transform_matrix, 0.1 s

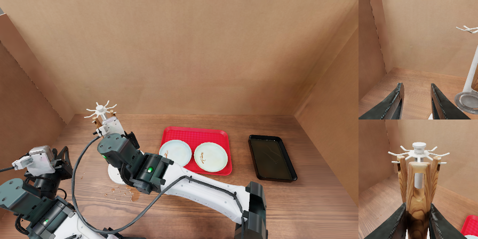R 270 239 389, 80 55 -22, 57 -82 2, 24. L 222 413 359, 97 24 -4, 24 -97 0, 33. Camera -54 8 808, 69 2 -72, 2 -100 -1
right matrix: 0.168 0.571 0.804 0.270 0.145 -0.821 0.553 0.239 0.975 0.024 -0.221 0.389; gripper: 0.024
left matrix: 0.036 0.236 0.971 0.222 0.009 -0.972 0.236 0.413 0.999 0.000 -0.038 0.359; gripper: 0.033

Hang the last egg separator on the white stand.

right matrix: 0.155 0.599 0.785 0.277 0.168 -0.799 0.577 0.250 0.974 0.042 -0.224 0.383; gripper: 0.021
left matrix: 0.036 0.236 0.971 0.222 0.007 -0.972 0.236 0.413 0.999 -0.001 -0.037 0.359
